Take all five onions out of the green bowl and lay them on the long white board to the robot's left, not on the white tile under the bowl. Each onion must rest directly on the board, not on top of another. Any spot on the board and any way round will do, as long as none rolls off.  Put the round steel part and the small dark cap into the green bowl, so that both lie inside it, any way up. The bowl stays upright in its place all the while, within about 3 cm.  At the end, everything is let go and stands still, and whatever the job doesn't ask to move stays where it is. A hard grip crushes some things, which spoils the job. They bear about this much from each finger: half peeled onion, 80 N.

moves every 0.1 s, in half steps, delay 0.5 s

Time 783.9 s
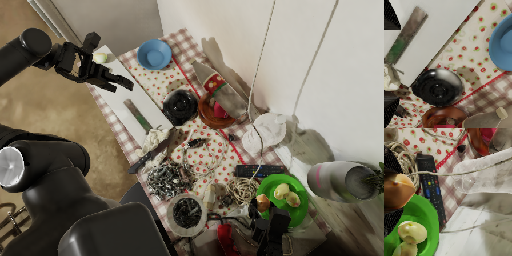C574 R561732248517575564597500475047e550645132 L438723350555583493581444484091e365632300

R395464572531498511490e454574522 L598488399467510471500
R404470568528498512490e449574526 L596490398468512472500
R415472563527500510490 L596492398469512470500
R443482546519500508490 L598492399468512469500
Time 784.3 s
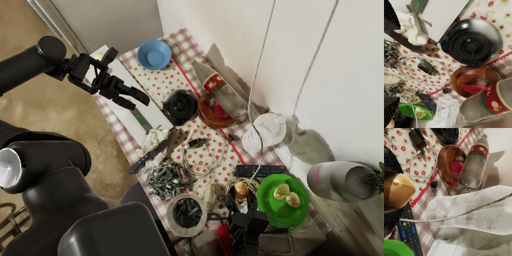C574 R540722260511560580597513477047e546650131 L457717330570566472567426493091e368635303

R460488531513500506490 L596494398468512472500
R487494516507500500490 L592492408470510473500
R497498505 L587490416472508474500
R504498501 L565494442482506481500
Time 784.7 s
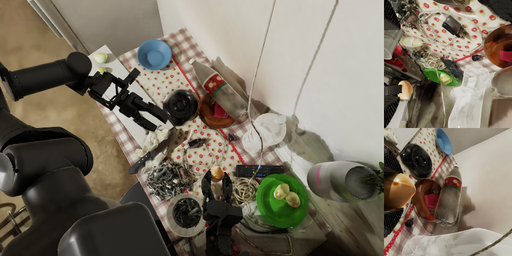C574 R519715274505541591595525483047e538663135 L477714309579540454549413508091e375642308

R503496502 L544494462487504487500
R503496502 L522498486494502494500
R504496501 L508502496
R503498502 L502502504
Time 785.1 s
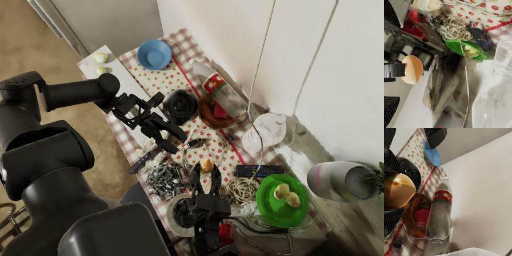C574 R512713279503534594595529486047e534669139 L495713290581513442532409525091e386657309

R503498502
R504498501
hold
hold
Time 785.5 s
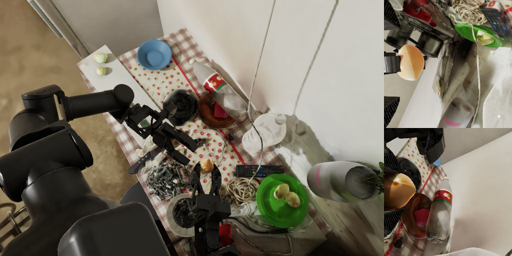C574 R512713279503534594595529486047e533669139 L503712283580501440526409532091e394667306

hold
L515502488497498501500
L529502478
L540500469494498501500
L544496469
L543498468
L539496471
L533496476498500499487
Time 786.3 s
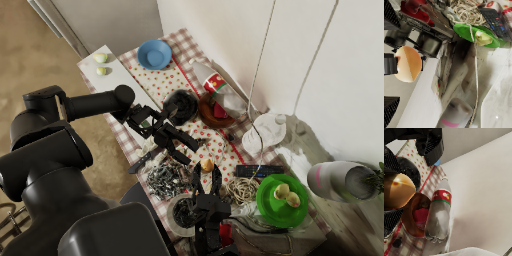C574 R512713279504534594595529486047e534669139 L505712282580502440526409532091e395668305

L528496480498500499487
L516498491500498500460
L507498497500498500460
L500498500500500500460
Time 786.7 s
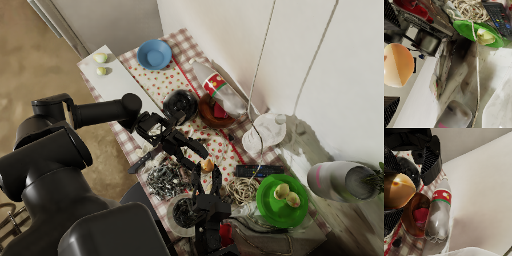C574 R512713279504534594595529486047e534669139 L513713276581501441526410534091e398672302

L500498500500500500460
L500498500500500500460
L500500500500500500460
hold
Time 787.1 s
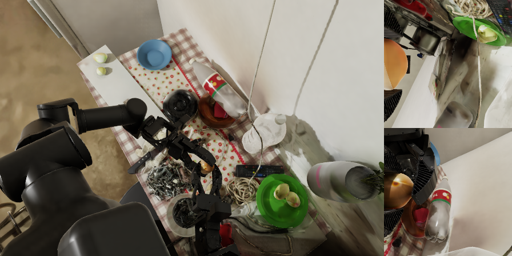C574 R512713279504534594595529486047e534669139 L517712273581501441526410535066e400674300

hold
hold
hold
R499500502500500500524
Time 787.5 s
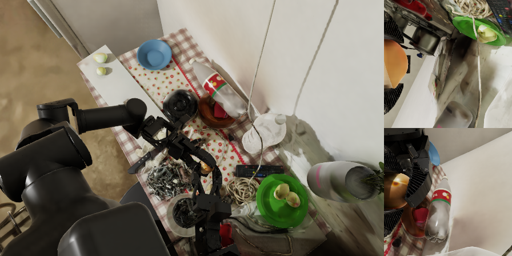C574 R512713279504534594595529486047e534669139 L517712273581501441526410535057e400674300

R499500502500500500524
R500500500500500500522
R500500500500500500510
hold
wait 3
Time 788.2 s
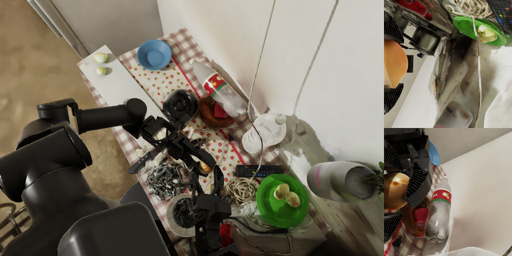C574 R512713279504534594595529486063e534669139 L517712273581501441526410535057e400674300

R502492472498500499517 L475500519
R505484446497500498517 L447500539501500503490
R534496427485496490513 L420512569509496511490
R561508423475492483505 L406512584515494517490
R595516443469488477479 L402516593523490527490
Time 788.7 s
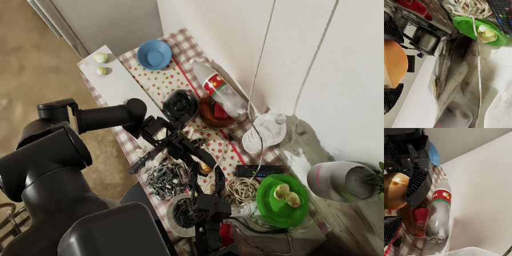C574 R512713279504534594595529486069e534668138 L517712273581501441526410535057e399673301

R605526464467486473478 L407520597528488533490
R613526474467488471482 L408522592532488535490
R613528474467488471492 L409524593532488535490
R616530474467488471500e526486522 L409522593531488537490e449412497
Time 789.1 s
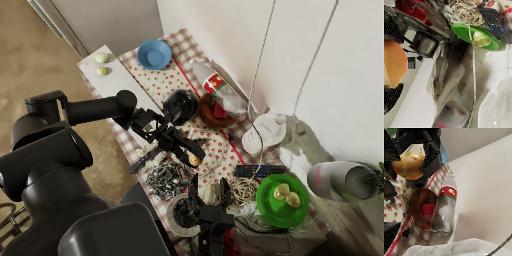C574 R516712268503541591596524486085e538660132 L506713282582506443529410532057e393667304

R617532472466488472500e526494529 L410522596531486537490e454430482
R612528476466488472500 L411520594531486537490
R612528476466488472500 L411518594532486535490
R609530477466488472500 L414516597532486535490
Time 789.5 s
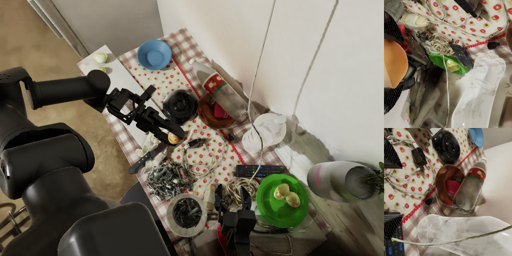C574 R536719260504561579600503492065e546649131 L487718302582535454547414518057e378648308

R608534475466488472500 L413518598532486535490
R603534475464488474500 L416516598532488535490
R603536472464488474500 L416516598532488535490
R591538479464488474500 L416516598533486534490
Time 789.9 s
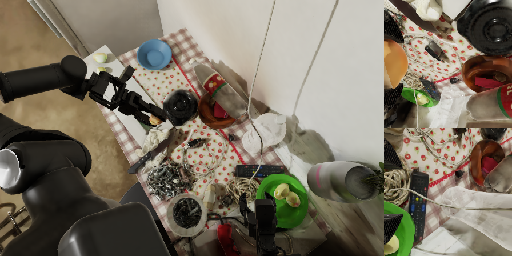C574 R555726254510577563599485502064e551647136 L471722319573561470566425507057e370636306

R577542482462488475500 L414518597533486534490
R550540493467488478500 L415518595532486535490
R535538497471490478500e507512569 L418516594532486535490
R516530498478492486500 L418518592530488534490
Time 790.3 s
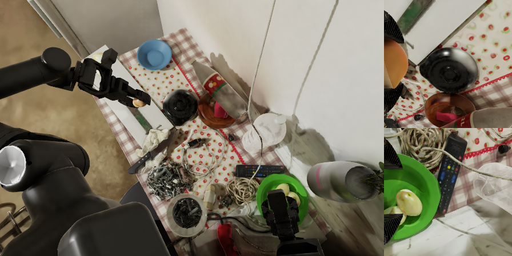C574 R580734247523588542592467519064e558646148 L451727342553585496585447498057e365631300

R503524499486494493500 L419520593530488534490
R506510499493498496500 L423532591527488532490e517524521
R501504498 L430546581524490528490e523530527
L452570557513494516490
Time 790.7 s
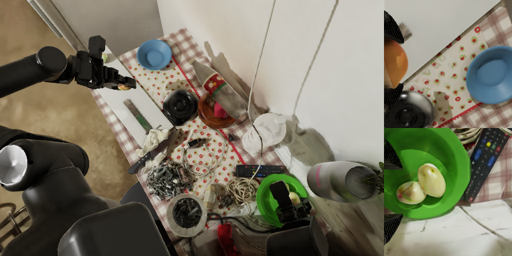C574 R595741245537590522583457535064e562646161 L432731362529593522596471498057e364631298

L473588533504498508490
L484586521
L491578513
L497560508
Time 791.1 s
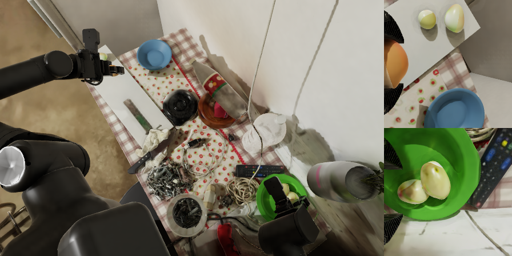C574 R596745245541590516580456541064e562647168 L415737381504590543600495502057e366633301

L501548503
L505534503
L503528502
L501514503
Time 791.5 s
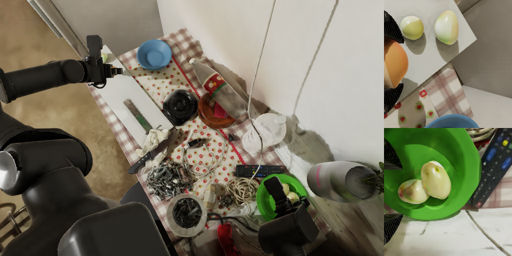C574 R596745244541590516580456541064e562647168 L409753388498588547600500504057e372639307

L501504503
hold
hold
hold
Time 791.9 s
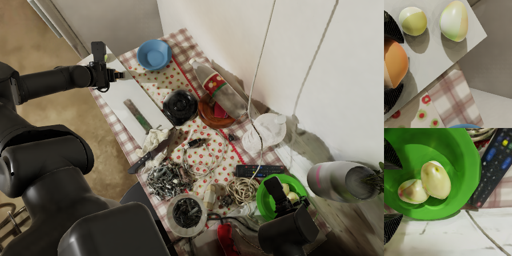C574 R596745245541590516580456541064e562647168 L409762388498589546600500504057e376645309

hold
R506514506501498503500 L500498500500500500522
R512528511502496504500 L500498500500500500522
R521540509502498504500 L500500500500500500520
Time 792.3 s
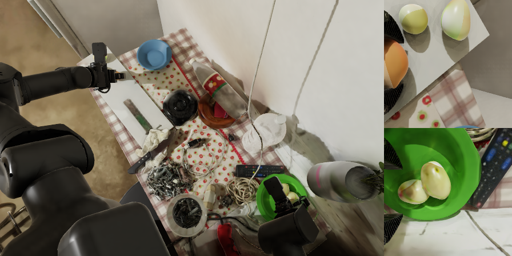C574 R596745244541590516580456541064e562648168 L409763388498589546600500504057e377646309

R521548509504498505500 L502500501500500500509
R517548507 L500480500
R518544502 L500460500
R514536504 L500432500
R512530503 L500414500
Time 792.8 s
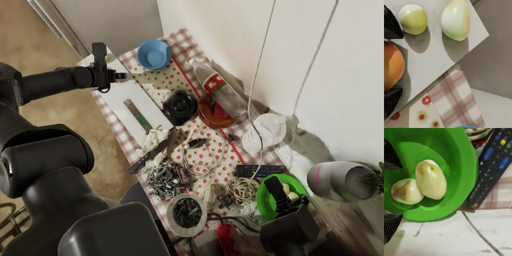C574 R597748247539590518580457542064e562648169 L409763388498588547600500504073e377646309

R513526502499500502485 L499424502
R512524501499500502485 L499446502
R508514498498500499460 L496476495
R501506498498500499460 L499492497
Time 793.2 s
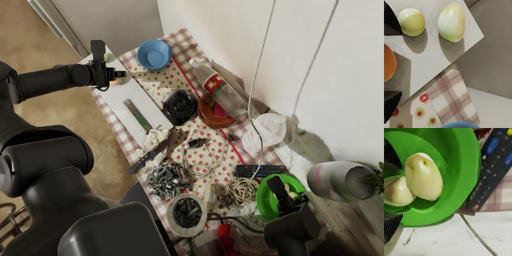C574 R601757249538590520580457542064e560651172 L409758388498588547600500505078e375642309

R499502497500500500460 L498502496
R501500498499500502460 L498502496
R501500498499500502460 L498502496
R499500497500500500460 L498502496
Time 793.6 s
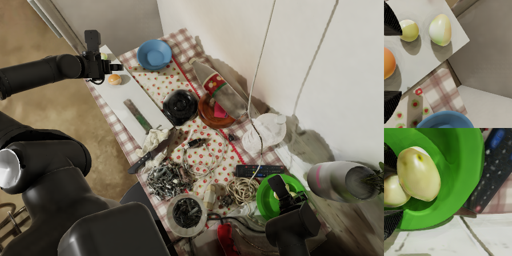C574 R603761250537591520580458543049e559653175 L410745389498588547600500504078e371635307

hold
hold
hold
hold
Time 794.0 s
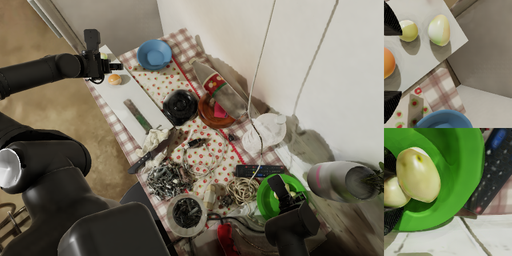C574 R603762250537591520580458543044e559653175 L410744389498588547600500504078e370635307

R501486498504504505490 L513492484494502494510
R498470499511506509490 L526482472491504489510
R498438503520508513490 L549464448484508480508
R494418506526510515490 L569452428477510473500
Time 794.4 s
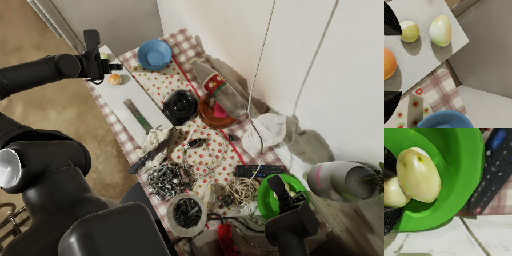C574 R603762250537591520580458543044e559653174 L409744389498588547600500504078e370635306

R464414507531512518490 L580446416472512470500
R430420508534512520490 L584444414473514468500
R396436505534510525490 L584446409472514467500
R390442504532512524490 L585450408470514466500
R383446506533512522490 L588454407470514466500
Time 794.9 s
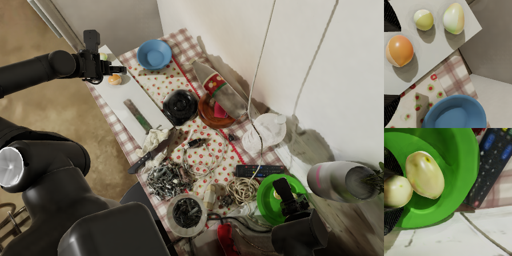C574 R601755248531592526585462535044e560650167 L417740379509592537599490501088e367633303

R382448508533512522490e460504426 L585460405471514468500
R381450512532512524490e459508435 L586464403469514467500e506514506
R381452520534512525490 L589468403469514467500e511518512
R382454530534514525490 L589472406470514466500
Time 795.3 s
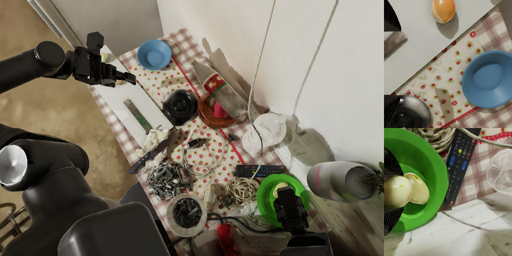C574 R586740249519588544593470519044e558646150 L435730360534593515594466496088e365630299

R383460535533514527490 L589476403470516466500
R384460548534512528490 L586482403469514467500
R388464553534514528490 L587484402469514467500
R388468565534514528490 L585488401469516467500
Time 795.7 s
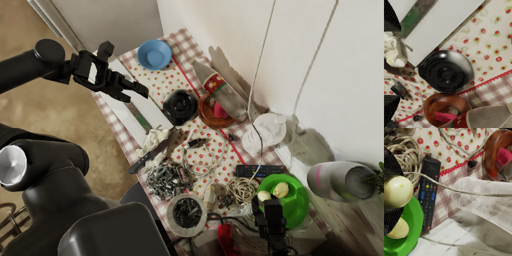C574 R562730252510577562598483504044e552647136 L452721340556582490583444498088e365631300

R389470570536514529490 L585490401469516467500
R402474567531512525490e435580522 L584494402469516467500
R414480558528510523490e431576524 L585494401469516467500
R442482543519510518490 L578494408471516471500
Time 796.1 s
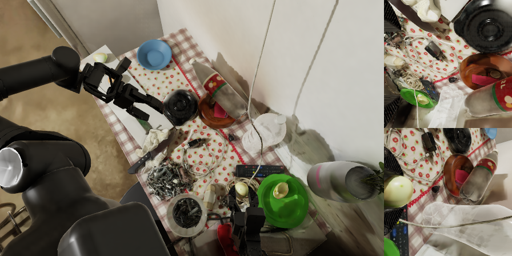C574 R540721260505561579600502492044e545651131 L471716320572561468566425505088e370635306

R460492528511506512490 L577490417474512471500
R483496515507504504490 L561492444481508478500
R494498506 L542494466487506487500
L519498489496502495500
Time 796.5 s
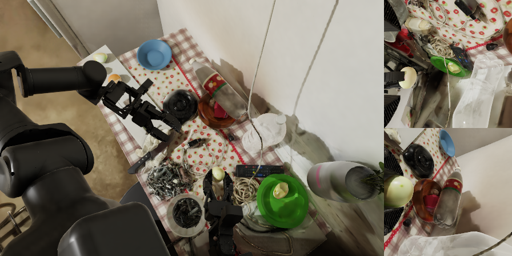C574 R520714274503541591597522486044e536664134 L488713300580532449547413518088e380643314

R501498503 L507502497
R501498503
R501496503
hold
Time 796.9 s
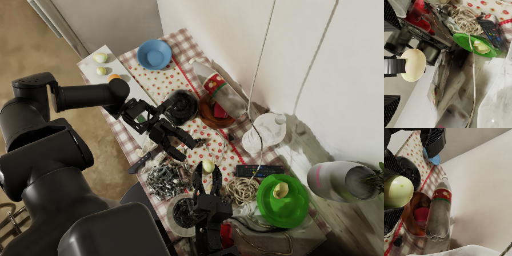C574 R513713279504535594594530485044e529670137 L501711285579509439534411530088e390659311

hold
hold
hold
hold
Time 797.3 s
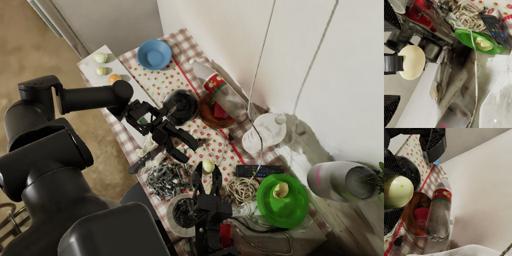C574 R513713279504534594594530485044e529670137 L502711284579507439532411531088e393662311

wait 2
L514502490501500498500
L530506479503502499500
L542506470
L545502468503502499500
L544500467
L540498469
L532500473501502498489
L528500476501502498489
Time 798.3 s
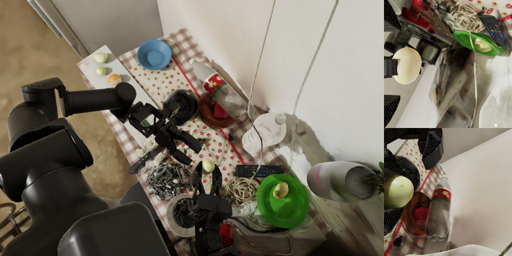C574 R513713279505534594594530485044e529670137 L506713282578509439533410529088e394664310

L516498487500500500460
L504498493498500499460
L498498499500500500460
L498500499500500500460
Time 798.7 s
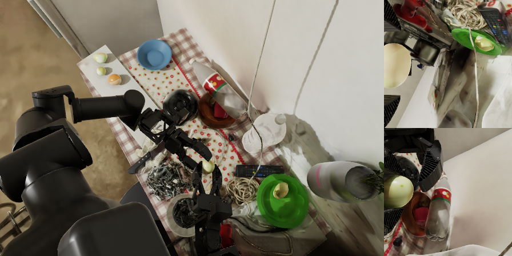C574 R513713279505534594594530485044e529670137 L514714276578510438533410528087e398669307

L498500499500500500460
L498502499500500500460
hold
hold
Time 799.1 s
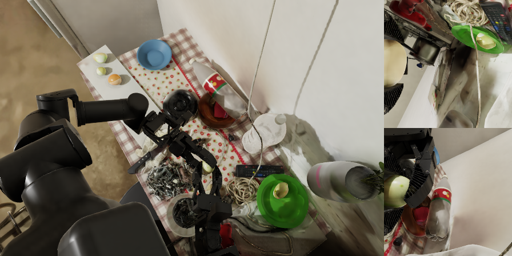C574 R513713279505534594594530485044e529670137 L517713273578509438532410528058e400670306

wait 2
R502500501500500500524
R502500501500500500524
R502500501500500500522
R498504499500498500510
hold
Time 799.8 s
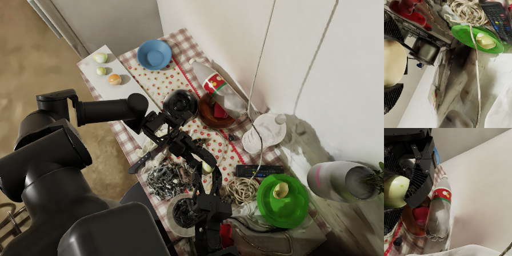C574 R513713279505534594594530485044e529670137 L517713273578509438532409528058e400670306

R501504498
hold
hold
R504494472498502499517 L476496518502500501490
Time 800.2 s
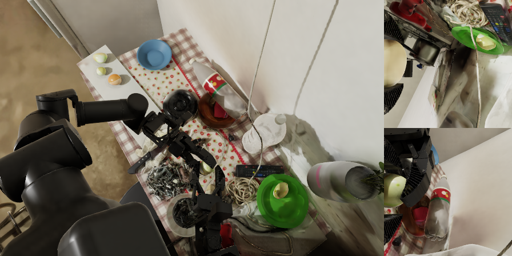C574 R513712279504534594594530485065e529670137 L517714273578509438533410527058e400671306

R508488445497502501517 L453494538
R533498428490506501513 L422502566508496510490
R560512424486510500505 L406508579515494517490
R590528440481514499483 L399516584524490525490
R604544456478516500482 L403520582528486530490
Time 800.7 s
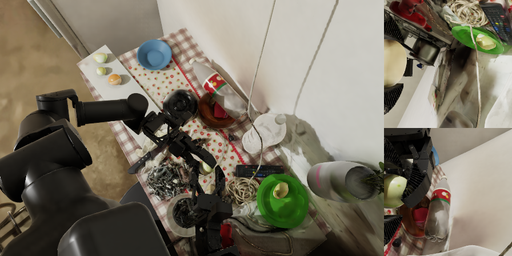C574 R513712278504534594594530485068e529669136 L516713274578509438533410528058e399669306

R616546467477518499485 L403524574530488534490
R620548467475518498494 L405524571532488535490e441396499
R619546469476518496500e511494505 L405524574532486535490e438428466
R619546469478518497500e509502508 L405522574530486534490
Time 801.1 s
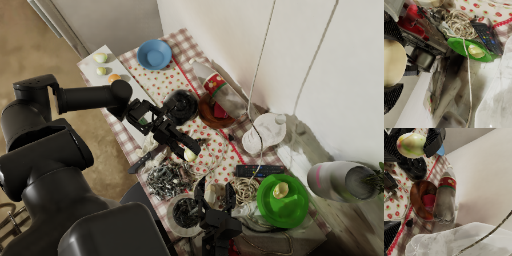C574 R522713265509541591593529478081e533660128 L501714287579520442539411522058e389657311

R616546469477520499500 L409520579530484534490
R619546469477520499500 L412518581533486534490
R617542472479518498500 L412518578531486533490
R618546470478518497500 L412518578531484533490
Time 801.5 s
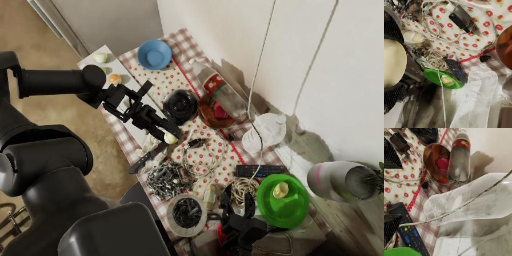C574 R544724257519556580589524462065e538655127 L483719303576550458558419508058e375637312

R598550486475520498500 L411518580533484534490
R579550504477520499500 L414516579531486533490
R543536519484514502500 L415516578531486533490
R522526517488510499500 L413518577531486533490
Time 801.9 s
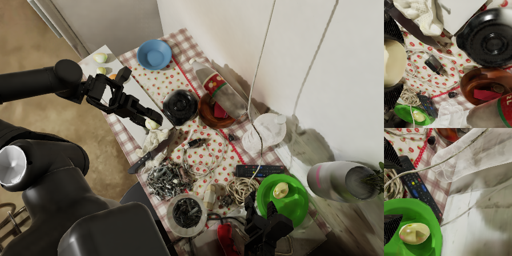C574 R566734250529569566584516447065e540656130 L464724319563575479576435499058e366631301

R507512512494504501500 L413518577531486533490
R498504506 L413518577531486533490e496512481
Re493506500 L415520573531486533490e498518484
Re493506500 L417520574531486533490
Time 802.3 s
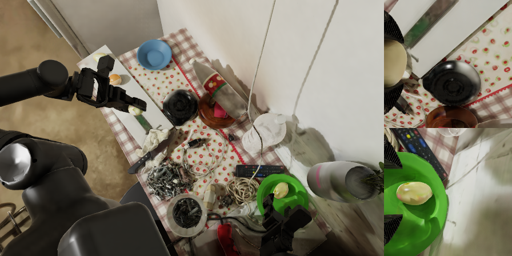C574 R584744247537579549576505435065e543661139 L446728336544590504590456496058e361628292

R496502502 L422536571526488529490
R496502502 L431554564521490523490
L453576546513494513490
L474590528504498505490
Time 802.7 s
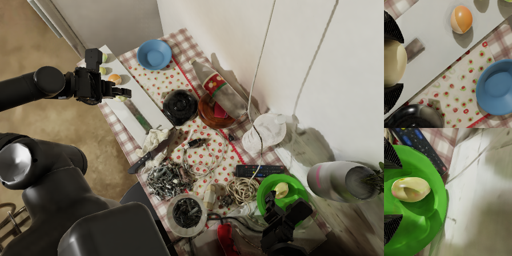C574 R586747249539580545574502433065e544663144 L427732352519594529598481498058e360629289

L488584514
L491572513
L497556508e520540506
L499546504e516536501
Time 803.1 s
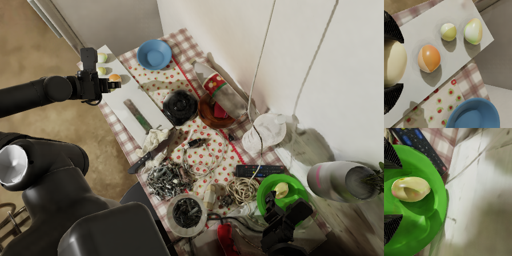C574 R586747249538580545574503433065e543664144 L412740366499589546600499505058e362634290

L503534502
L502528501
L501514503
L499504502
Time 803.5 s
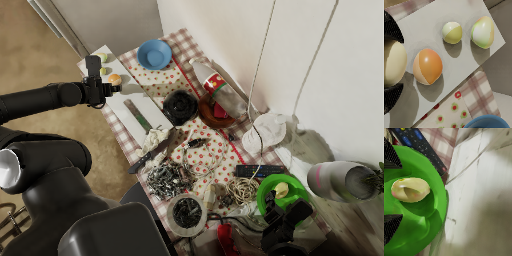C574 R586747249538581545574503433065e543664144 L409756369498589546600500505058e366642294

hold
hold
R504512508501496498495 L499498502502500501522
R511524517503494499495 L499498502502500501522
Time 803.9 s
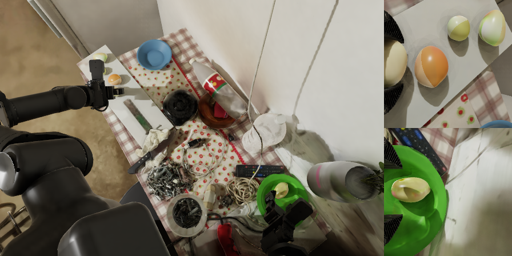C574 R586747249538580545574503433065e543664144 L409763369498589546600500505058e369647295

R515536524503494499500 L500500500500500500520
R522538529503494499500 L500500500500500500509
R518538527 L500480500
R519532522500498500500 L499460502
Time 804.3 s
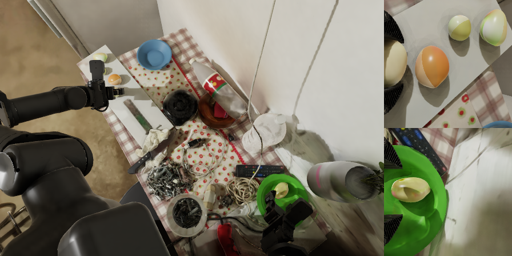C574 R586747250538580546575503433065e543664145 L409763369498589546600500505058e369647295

R516526520 L499432502
R515522517 L501412503
R513518516501500498488 L501424503
R512516515501500498488 L499446502
